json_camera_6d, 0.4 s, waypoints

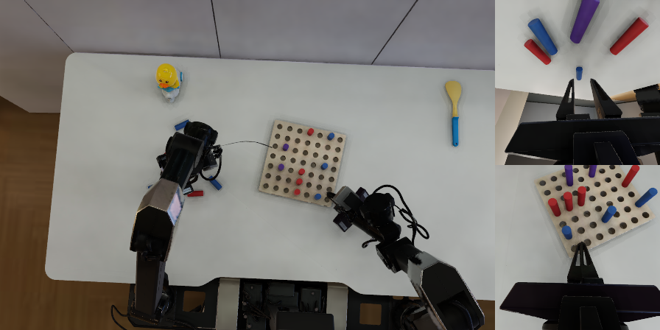R 211 79 1277, -58 -40 70, 64 -76 10, 0. L -200 40 1259, -41 24 88, 39 92 -7, 31. Camera 1302, 0 -14 -99
{"right": {"position": [0.211, 0.079, 1.277], "rotation": [-0.494, -0.513, -0.702, 0.644, -0.758, 0.101], "gripper": 0.000}, "left": {"position": [-0.200, 0.040, 1.259], "rotation": [0.823, -0.318, 0.471, 0.393, 0.917, -0.069], "gripper": 0.031}}

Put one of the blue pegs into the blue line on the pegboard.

{"right": {"position": [0.210, 0.079, 1.277], "rotation": [-0.493, -0.511, -0.704, 0.643, -0.760, 0.100], "gripper": 0.000}, "left": {"position": [-0.212, 0.042, 1.269], "rotation": [0.800, -0.311, 0.513, 0.398, 0.915, -0.067], "gripper": 0.031}}
